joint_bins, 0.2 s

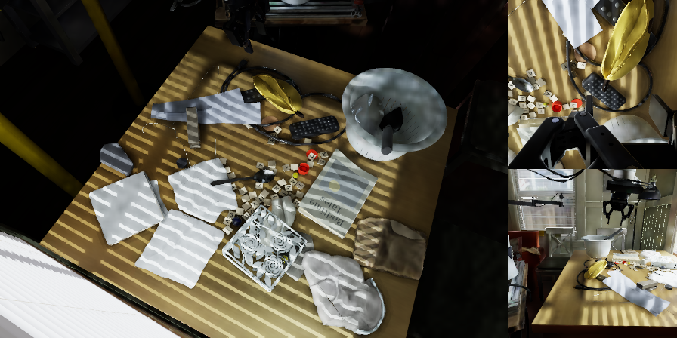R joints 11 6 -33 -115 18 114 -87, 528 -156 291, 1 24 -97, -83 54 13, 59. Camera 1143 -170 834, -45 1 -89, 1 100 0

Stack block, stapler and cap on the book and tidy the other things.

126 144 130 139 136 131 110 157
